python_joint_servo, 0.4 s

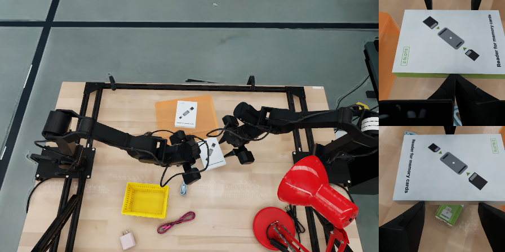R joints -18 83 44 -15 -24 -30, 47 -107 101, -21 63 -75, 95 32 0, 49. L joints -5 103 63 -8 -18 -19, 9 -8 102, 25 -66 -71, -94 -35 0, 0. Camera -306 21 1031, 43 0 -90, 2 -100 1
right.servo_j([-0.318, 1.450, 0.764, -0.268, -0.411, -0.520])
right.gripper.move(0.049)
left.servo_j([-0.080, 1.798, 1.106, -0.146, -0.314, -0.330])
left.gripper.move(0.000)

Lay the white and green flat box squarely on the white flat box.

right.servo_j([-0.332, 1.466, 0.802, -0.258, -0.396, -0.485])
right.gripper.move(0.050)
left.servo_j([-0.013, 1.738, 1.062, -0.128, -0.248, -0.252])
